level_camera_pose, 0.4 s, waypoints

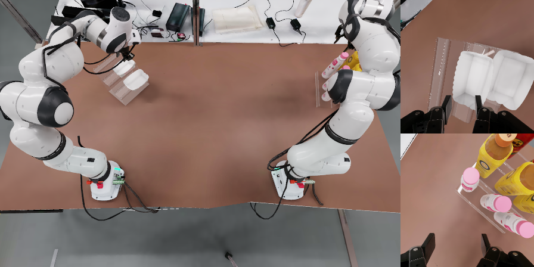R 785 876 847, 12 99 6, 53 -1 -85, 68. L -428 911 791, -34 92 20, 82 40 -41, 34. Camera 1213, 1 94 35, 100 -1 0
R696719462512599506553499415068 L393728448466592520582540459034

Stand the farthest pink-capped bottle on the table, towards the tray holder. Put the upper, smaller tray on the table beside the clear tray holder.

R725736473520598503518500402068 L401744443457583536563556447034
